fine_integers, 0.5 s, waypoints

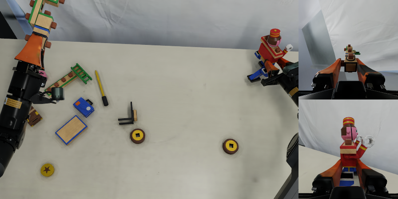R 604 -453 118, 91 39 -13, 39 -92 2, 39. L 403 234 440, 90 -24 37, 43 25 -87, 42. Camera -17 -42 989, 46 2 -89, 4 -100 0
60371,-45282,11825,-21433,-4562,-18837,3888,40305,23381,43974,-5882,11494,-12850,4203

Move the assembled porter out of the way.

60209,-45071,10742,-21161,-4771,-18937,0,40314,23408,43964,-5873,11499,-12896,0
